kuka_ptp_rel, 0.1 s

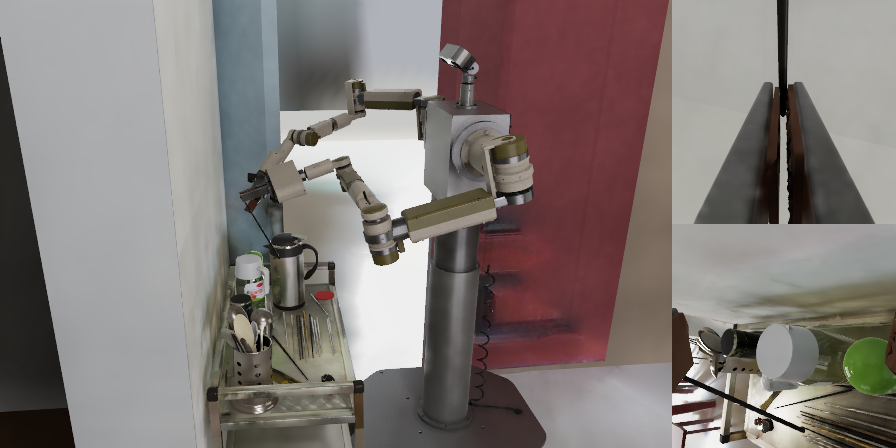R joints -7 44 -97 -95 -31 -121, 649 -157 398, 50 65 -57, 10 -70 -71, 84. L joints 15 90 -87 -2 92 72, 652 41 481, 95 11 -29, -19 94 -27, 2. Camera 552 1717 1000, -9 -93 -34, -100 10 0

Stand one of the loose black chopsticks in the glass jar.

R: PTP_REL {A1 0.01, A2 0.01, A3 -0.09, A4 -0.14, A5 -0.18, A6 0.09}
L: PTP_REL {A1 0.03, A2 -0.31, A3 0.17, A4 4.60, A5 -2.71, A6 2.92}
L: GRIP(0.0)
